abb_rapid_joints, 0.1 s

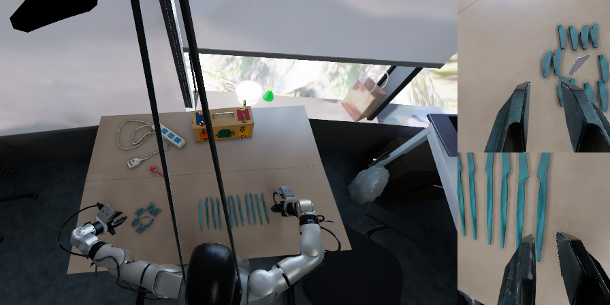R joints -81 -72 85 31 90 58 41, 300 -218 60, 17 48 -86, 25 -87 -43, 18. L joints -25 79 -17 80 -45 -18 -90, 209 421 74, 60 -38 -70, -53 -85 0, 27. Camera 42 -28 1021, 47 3 -88, 9 -100 1
T_ROB_R: MoveAbsJ [-81.4,-72.3,84.6,30.8,90.1,57.8,40.7], vmax, fine, tool0;
T_ROB_R: g_MoveTo 18.4;
T_ROB_L: MoveAbsJ [-24.9,79.2,-17.1,79.9,-44.9,-17.7,-90.3], vmax, fine, tool0;
T_ROB_L: g_MoveTo 26.6;

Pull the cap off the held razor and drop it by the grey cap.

Stop;
